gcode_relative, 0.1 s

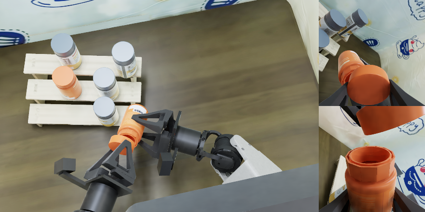R 376 80 204, 45 89 -1, 55 -27 79, 50. L 319 118 272, 84 -45 -28, -4 -58 82, 50. Camera 160 68 1065, 28 -6 -96, -19 -98 0

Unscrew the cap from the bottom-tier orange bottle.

T1 G91 G1 X-6.9 Y3.8 Z-15.8 A2.5 B7.1 C2.0 S36.2
T2 G91 G1 X1.2 Y0.3 Z1.2 A0.4 B0.2 C-0.4 S35.9
